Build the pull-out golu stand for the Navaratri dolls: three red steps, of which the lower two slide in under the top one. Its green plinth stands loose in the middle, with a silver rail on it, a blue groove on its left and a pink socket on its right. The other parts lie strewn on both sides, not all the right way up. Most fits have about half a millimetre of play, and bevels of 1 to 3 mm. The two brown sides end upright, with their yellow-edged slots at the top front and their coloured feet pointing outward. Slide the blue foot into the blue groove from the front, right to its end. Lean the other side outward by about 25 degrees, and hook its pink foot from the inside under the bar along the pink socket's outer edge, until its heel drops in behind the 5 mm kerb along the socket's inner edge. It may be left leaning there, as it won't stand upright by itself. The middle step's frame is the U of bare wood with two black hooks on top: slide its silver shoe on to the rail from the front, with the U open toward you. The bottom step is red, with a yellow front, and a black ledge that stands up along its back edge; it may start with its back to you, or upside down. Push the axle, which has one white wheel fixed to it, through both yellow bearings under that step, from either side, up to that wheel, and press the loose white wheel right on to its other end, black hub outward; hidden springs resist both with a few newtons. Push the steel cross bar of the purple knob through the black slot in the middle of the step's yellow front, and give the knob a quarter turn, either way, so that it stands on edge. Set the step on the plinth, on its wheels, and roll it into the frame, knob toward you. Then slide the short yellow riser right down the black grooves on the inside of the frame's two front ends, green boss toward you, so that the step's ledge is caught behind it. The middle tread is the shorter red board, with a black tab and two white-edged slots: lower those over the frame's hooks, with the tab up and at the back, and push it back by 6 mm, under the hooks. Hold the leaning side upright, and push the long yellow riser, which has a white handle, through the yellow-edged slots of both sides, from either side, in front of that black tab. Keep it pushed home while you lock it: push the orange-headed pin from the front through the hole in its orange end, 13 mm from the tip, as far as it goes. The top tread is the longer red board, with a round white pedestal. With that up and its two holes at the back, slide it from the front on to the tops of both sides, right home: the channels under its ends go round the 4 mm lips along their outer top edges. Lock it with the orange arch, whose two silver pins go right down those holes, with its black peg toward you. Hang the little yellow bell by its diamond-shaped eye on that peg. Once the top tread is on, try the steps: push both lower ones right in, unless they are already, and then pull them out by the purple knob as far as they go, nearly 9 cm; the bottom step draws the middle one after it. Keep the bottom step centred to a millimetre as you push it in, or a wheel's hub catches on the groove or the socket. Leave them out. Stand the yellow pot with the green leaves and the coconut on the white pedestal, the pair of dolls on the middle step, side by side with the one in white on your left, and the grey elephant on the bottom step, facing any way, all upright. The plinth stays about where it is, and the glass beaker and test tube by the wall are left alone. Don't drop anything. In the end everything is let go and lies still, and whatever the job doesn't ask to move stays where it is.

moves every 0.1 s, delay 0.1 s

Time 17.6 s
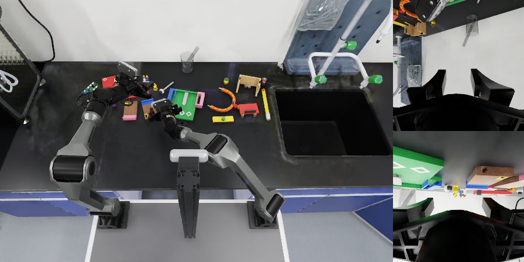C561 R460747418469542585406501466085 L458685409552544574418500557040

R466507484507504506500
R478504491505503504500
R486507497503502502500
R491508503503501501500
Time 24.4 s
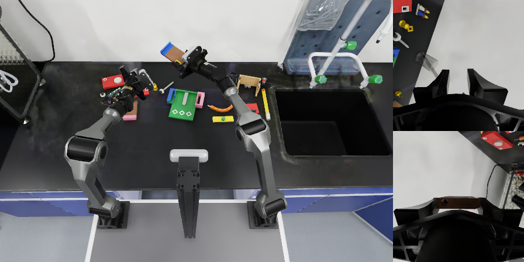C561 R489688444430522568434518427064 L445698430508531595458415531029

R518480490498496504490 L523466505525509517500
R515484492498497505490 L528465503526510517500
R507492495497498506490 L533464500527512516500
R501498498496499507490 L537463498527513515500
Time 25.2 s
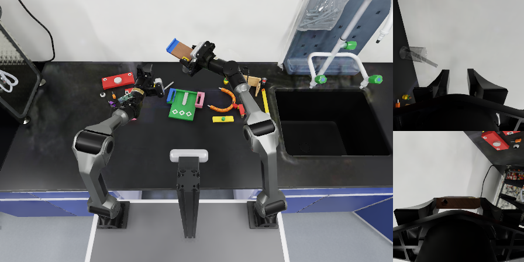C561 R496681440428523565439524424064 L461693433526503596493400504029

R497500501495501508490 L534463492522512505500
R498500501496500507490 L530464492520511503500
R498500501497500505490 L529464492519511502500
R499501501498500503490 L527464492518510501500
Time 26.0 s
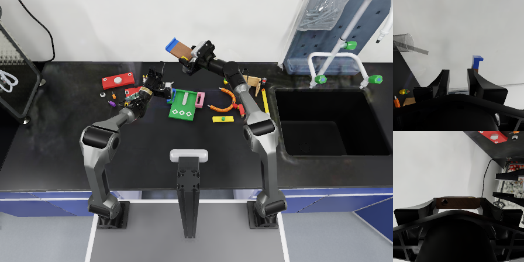C561 R496680440426520564438516424064 L472690434539492592502400491029

L517467493514507498500
L518466493514507498500
L518466493514507497500
L516466492514506497500
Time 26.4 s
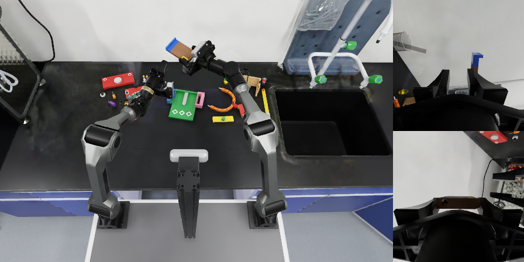C561 R496680440426520565437516424064 L475690436541491591503401488029

L513467490513506496500
L511467489512505496500
L510467489512505496500
L510467489512505497500
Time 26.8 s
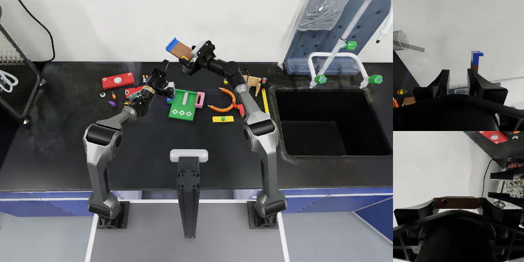C561 R496680440426520565437516424064 L475690436542490590503401487029

L509467489512505496500
L508471490510504496500
L505477492508503497500
L502483494505502498500
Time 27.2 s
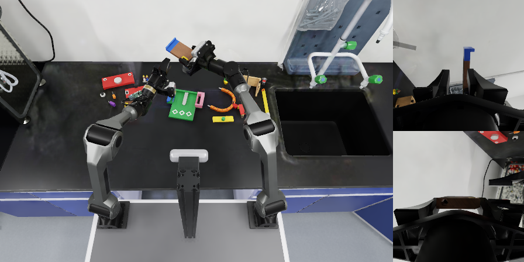C561 R496680440426520565437516424064 L478685435544483588501402481029

L500489497503501498500
L499496499
hold
hold
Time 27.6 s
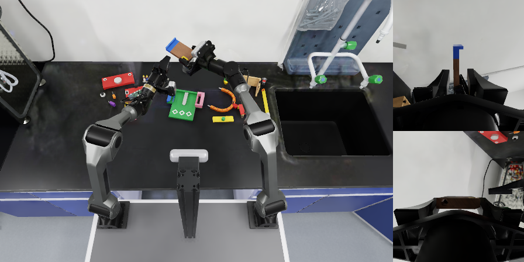C561 R496680440426520565437516424064 L478681434545479586499403476029

L499502501
L499502501
L499502501
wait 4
L502503506498499500500
L504505511496498500500
L507504515496499500500
L510506516496499500500
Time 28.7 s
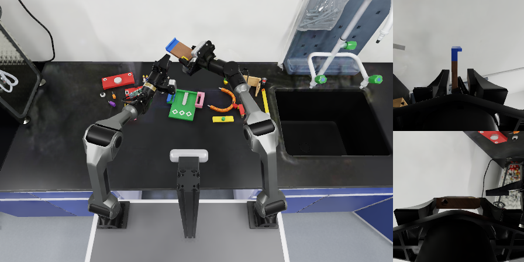C561 R496680440426521564438516424064 L479680435544479587498403477029

L512505516497500501500
L512504515
L509503511
L507503509
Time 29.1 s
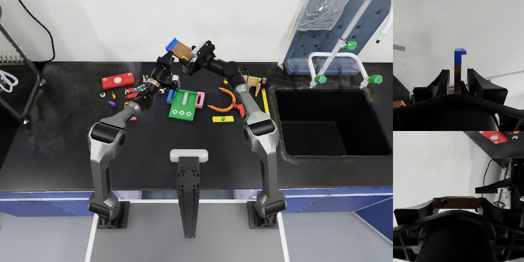C561 R496680440426521564438516424064 L482681441544480588499402479029

L506502508
L507501507
L507501507
L507500507
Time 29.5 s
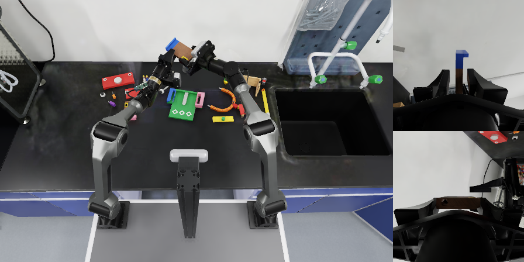C561 R496680440426521564438516424064 L483681443543481588499402479029

L506499504
L504498501501501501500
L504498500501501501472
L503499500501501501472
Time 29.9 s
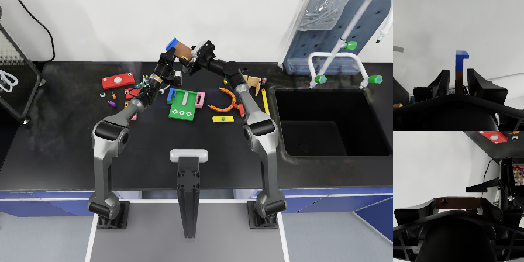C561 R496680440426521564438516424064 L483680444543481588499402479014

L503499499501501501487
L503499499500501500490
L503499499500501500490
L503500499500501500490
L503500499
L502499499
L502499499
L502500499
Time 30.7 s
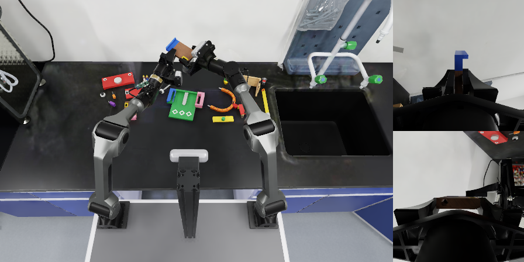C561 R496680440426521564438516424064 L484680444544481588499402479012

L502499499
L502499499
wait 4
R500501500500500500519
R500502501500500500519
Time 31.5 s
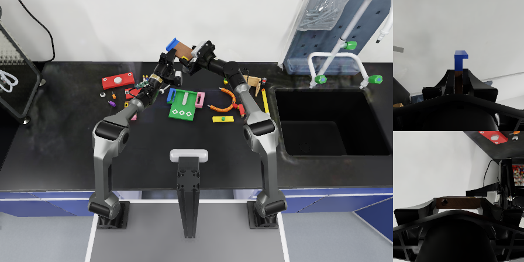C561 R496680440426521564438516424065 L484680444544481588499402479012

R501502501500500500515
R500502501 L497499501
R501502501 L494499502
R501503501 L494499502
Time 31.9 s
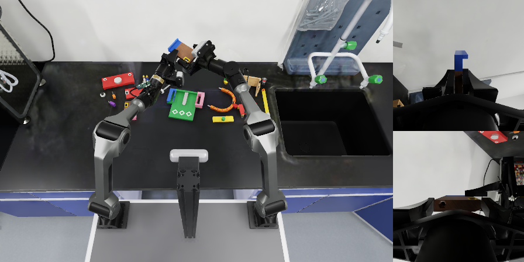C561 R496680440426520564437516424082 L486680444545481587497402480012

R501503501 L494499502
R501503501 L495499502
R501503501 L497499501
R501503501 L497499501
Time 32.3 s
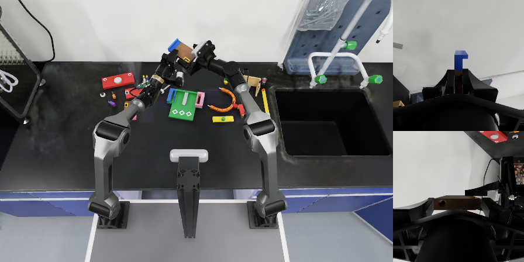C561 R496680440426520564437516424082 L485680444545481587499402479012

R501502501
R501502500
R506501495
R511499490
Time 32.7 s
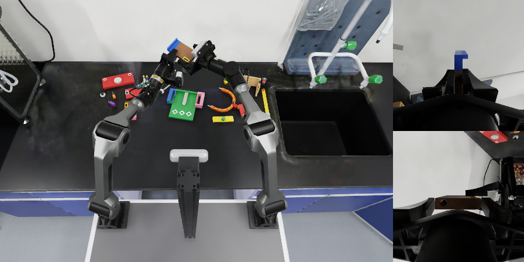C561 R496681440426521564438516423082 L485680444545481587499402479012

R516495486
R518489483
R520485480
R520485479500498500500
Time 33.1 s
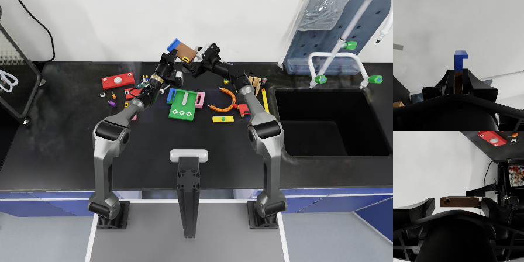C561 R503680436428521566436516425082 L485680444545481587499402479012

R510479485
R500475491501497501500
R493480496500497500500 L500505499499501497490
R491485498500497499500 L501510499497501494490
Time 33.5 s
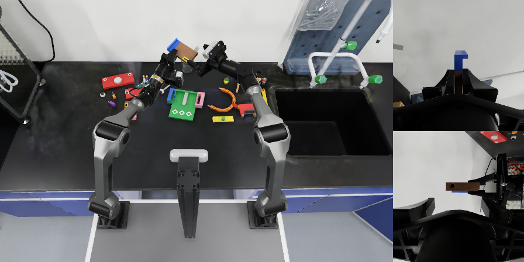C561 R506672433427519565437517424082 L485680444545481587499402479012

R492494499499497499500 L501519499493502490490
R494502500 L502528499489502487490
R495505501 L502535498486503484490
R495504501 L504538496485503482490
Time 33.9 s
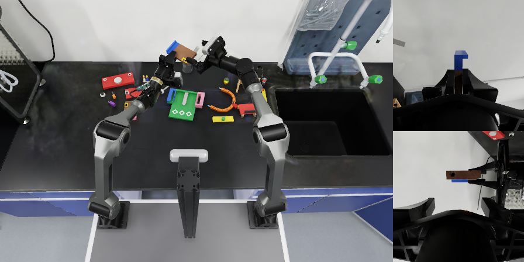C561 R505670433425520563439517423082 L483685444542482589486402487012

R496502501 L506538493484504481490
R496502500 L507538492485504481490
R497502500 L506537490485503481490
R498501500 L506537489485503481490
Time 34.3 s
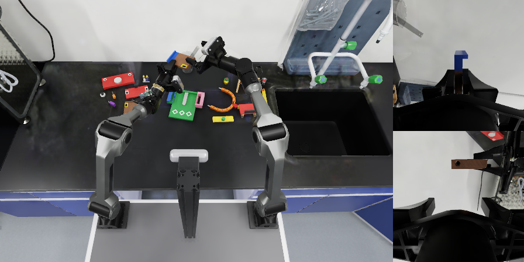C561 R504671433425521563439517422082 L484696442541488591465406503012

L505538488485502481490
L504538488485502481490
L503539486485501481490
L503539485486501481490
